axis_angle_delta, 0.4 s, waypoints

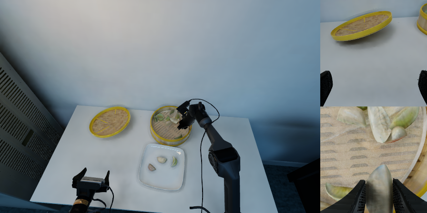R 490 -131 92, 21 13 -97, 68 -73 5, 31. L 174 287 146, 94 -3 -34, -5 -100 -6, 99. Camera -56 12 934, 63 0 -78, 5 -100 3

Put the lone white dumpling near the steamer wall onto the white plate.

right position: -0.4 0.8 1.4; rotation: 0.35 -0.60 0.72 1.2; gripper: 2.9
left position: 0.0 0.0 0.0
